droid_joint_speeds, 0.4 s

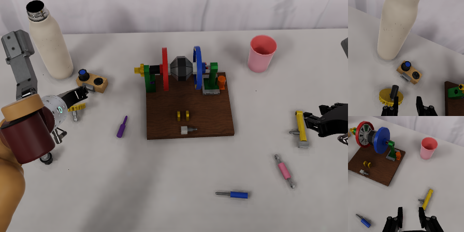R joints 58 68 -55 -112 94 52 -22, 500 -234 200, 61 26 -74, 39 -92 0, 27. L joints -40 32 31 -82 -91 37 48, 639 233 102, 71 -5 -70, 19 -94 27, 31. Camera 172 42 774, 51 -3 -86, -6 -100 0

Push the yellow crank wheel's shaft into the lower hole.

[0.00, 0.00, 0.00, 0.00, 0.00, 0.00, 0.00, 0.61, -0.14, -0.02, 0.16, 0.12, 0.08, 0.20, 0.08, 0.55]
